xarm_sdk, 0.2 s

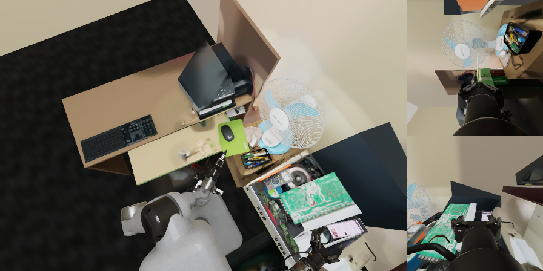R 538 -220 141, 96 11 -24, 12 -99 2, 88. L 341 345 -21, 84 54 -3, -2 -1 -100, 2. Camera 125 219 1022, 13 25 -96, 89 -46 0
right.set_servo_cartesian([537.5, -220.0, 141.3, 175.0, -75.8, 11.7])
right.set_gripper_position(850)
left.set_servo_cartesian([341.3, 344.8, -20.8, -91.6, 0.0, -57.1])
left.set_gripper_position(18)

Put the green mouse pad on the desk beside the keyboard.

left.set_servo_cartesian([340.4, 345.4, -15.6, -91.9, 0.1, -57.1])
left.set_gripper_position(0)
